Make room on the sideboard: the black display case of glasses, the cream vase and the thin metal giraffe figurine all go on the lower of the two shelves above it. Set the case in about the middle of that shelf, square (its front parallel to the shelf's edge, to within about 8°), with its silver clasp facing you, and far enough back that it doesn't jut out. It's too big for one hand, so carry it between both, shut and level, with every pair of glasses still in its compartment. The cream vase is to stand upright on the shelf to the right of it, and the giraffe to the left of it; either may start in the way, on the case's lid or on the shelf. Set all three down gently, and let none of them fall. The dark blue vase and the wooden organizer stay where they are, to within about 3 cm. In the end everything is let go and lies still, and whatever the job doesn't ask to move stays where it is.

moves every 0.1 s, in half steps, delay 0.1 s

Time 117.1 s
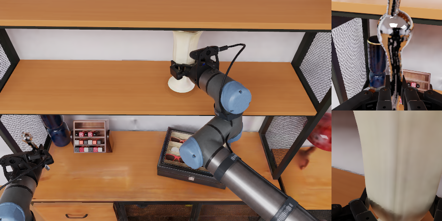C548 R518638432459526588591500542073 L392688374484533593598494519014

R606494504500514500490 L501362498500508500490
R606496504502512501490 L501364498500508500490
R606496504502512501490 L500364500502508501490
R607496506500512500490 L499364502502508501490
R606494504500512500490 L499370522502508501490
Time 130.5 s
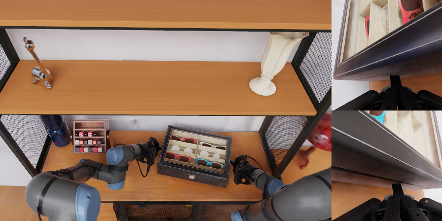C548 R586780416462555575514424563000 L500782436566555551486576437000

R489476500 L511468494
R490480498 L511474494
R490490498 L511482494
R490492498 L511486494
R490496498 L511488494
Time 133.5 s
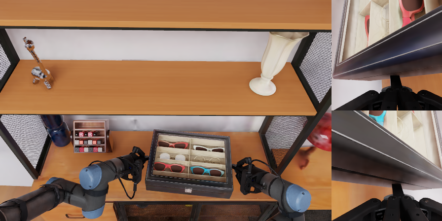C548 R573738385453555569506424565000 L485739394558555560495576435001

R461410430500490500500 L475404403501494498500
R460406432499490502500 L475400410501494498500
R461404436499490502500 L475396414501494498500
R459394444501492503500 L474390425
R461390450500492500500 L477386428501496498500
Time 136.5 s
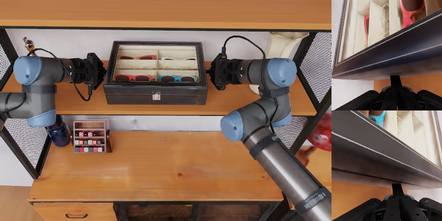C548 R538652433447555565499424564000 L450654433552555565501576435001

R484534512 L508524510
R487530499 L510520498
R490524498 L511512496
R489516495 L510506493
R489514495 L509506495
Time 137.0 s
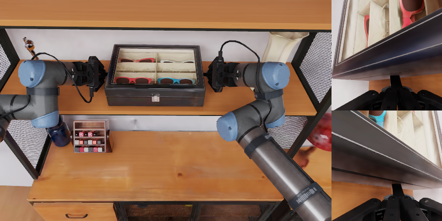C548 R538659436447555564499424565000 L449660436552555565501576435001

R491512496 L507502494
R491510496 L507500494
R494508495 L505500494
R495504496 L505500494
R500504496 L498500495
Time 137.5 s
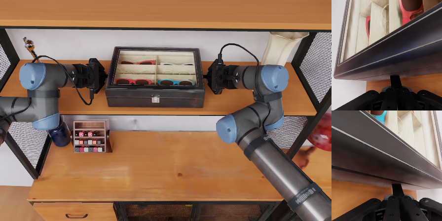C548 R538661436446555564499423564000 L449662436553555565501576435000

R505504498 L494498495
R505504498 L494498495
R504502500 L495496496
L499496497
L499494497
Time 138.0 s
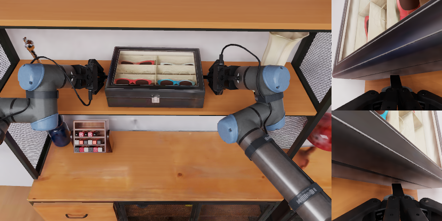C548 R538661435446555564499424565000 L449662436553555565501576435000

L499494497
L498496499
L500498500
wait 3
R509478480500500500540 L491476481500500500540
R519454462500500500540 L480452462500500500540
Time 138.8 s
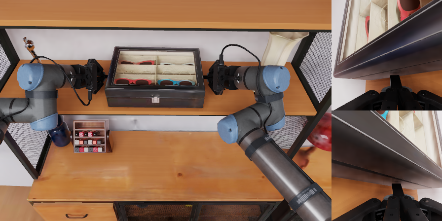C548 R539661435446555564499424565000 L448662435553555565501576435001

R528444423500500500540 L471442423500500500540
R527454400500500500540 L471456399500500500540
R526474378499500502540 L476476377500500500540
R523484376499500502540 L479488375500500500540
R521494374500500500538 L480496373500500500537
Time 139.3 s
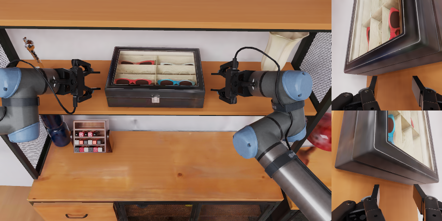C548 R544652415445555563499424565055 L443652416553554565501576435057

R521492374500500500526 L480496373500500500525
R523494376500500500514 L481496375500500500513
R522494378 L482496378
R516494402 L485498401
R512496424 L488498424
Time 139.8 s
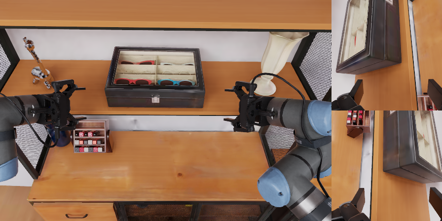C548 R549650387445555563499424565087 L439650387553554565501576436088

R506498463 L493502462
R503500484 L496502485
hold
hold
hold
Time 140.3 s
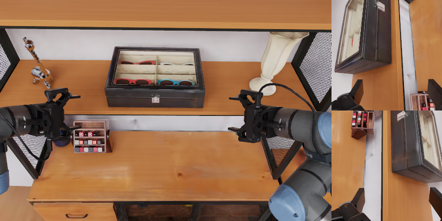C548 R551650380445555563499424565087 L437650380553554565501577436088

hold
hold
hold
hold
hold
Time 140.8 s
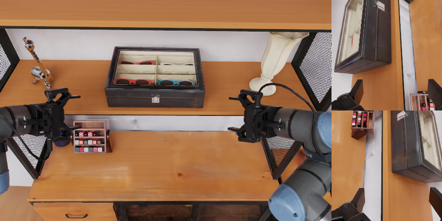C548 R551650380445555563499424565087 L437650380553554565501576435088

hold
hold
hold
hold
hold
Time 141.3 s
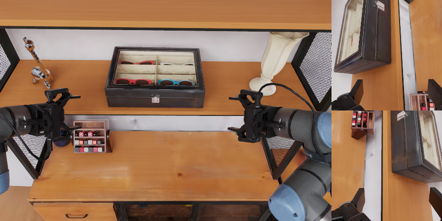C548 R551650380445555563499424565087 L437650380553554565501576435088

done
